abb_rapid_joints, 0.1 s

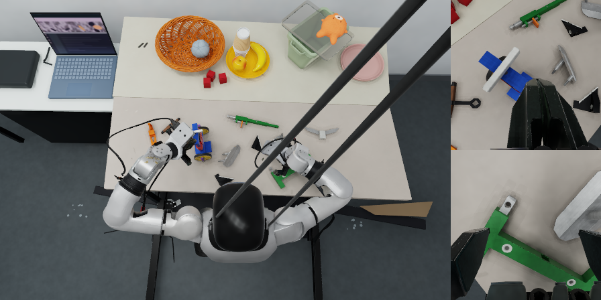R joints -61 -71 48 -28 37 79 46, 241 -169 48, 7 8 -99, 90 -44 3, 81. L joints -126 105 -95 -27 -99 52 -18, 269 139 192, 52 -53 -67, -72 -69 0, 0. Camera -37 39 1046, 31 0 -95, 1 -100 1
T_ROB_R: MoveAbsJ [-61.1,-71.3,47.8,-28.3,37.3,79.2,46.2], vmax, fine, tool0;
T_ROB_R: g_MoveTo 80.6;
T_ROB_L: MoveAbsJ [-126.4,104.7,-95.3,-27.1,-98.8,52.4,-17.6], vmax, fine, tool0;
T_ROB_L: g_MoveTo 0.0;

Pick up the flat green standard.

T_ROB_R: MoveAbsJ [-53.7,-77.6,43.0,-13.7,39.8,70.3,45.8], vmax, fine, tool0;
T_ROB_R: g_MoveTo 81.8;
